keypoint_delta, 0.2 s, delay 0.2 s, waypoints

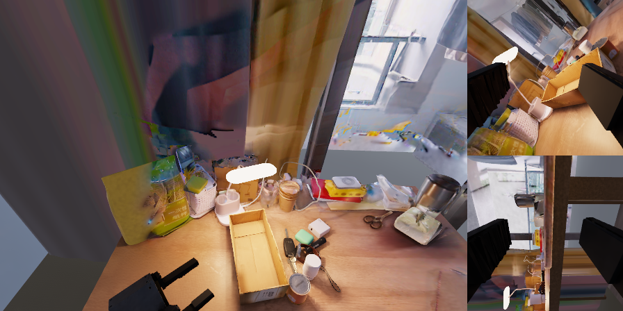R 665 678 97, 15 2 99, 2 100 -3, 72. L -76 514 250, 78 -5 62, 40 79 -45, 72. Base. Camera 688, 0 57 82, 100 0 0

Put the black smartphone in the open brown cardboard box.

R498506501506498497503489502 L500500500501501500501501500 B500500500
